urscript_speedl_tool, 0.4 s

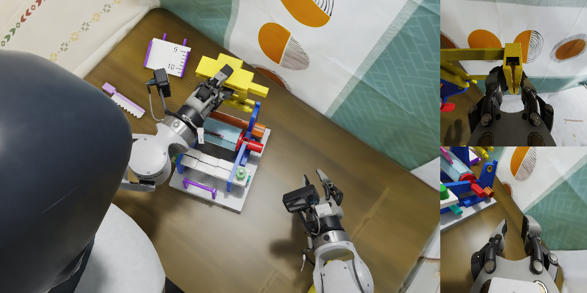R 213 954 268, -13 23 96, 85 -47 23, 31. L 13 803 446, 60 1 80, 1 -100 0, 22. Camera 1105, 0 94 33, 100 0 0

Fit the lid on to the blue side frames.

speedl(in_tool([0.000, 0.000, 0.000, 0.00, 0.00, 0.00]), a=5) # right
rq_move(189) # right
speedl(in_tool([0.001, -0.009, -0.001, 0.00, 0.02, 0.00]), a=5) # left
rq_move(255) # left
